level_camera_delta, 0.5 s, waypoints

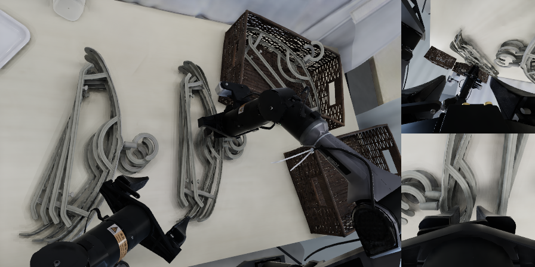R 345 617 231, -10 100 0, -99 -10 -11, 27. L 183 519 43, 73 52 44, -65 35 68, 100. Camera 684, 43 85 31, 89 -45 0

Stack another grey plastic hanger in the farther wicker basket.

R499510495498498499499 L500500500500500500500
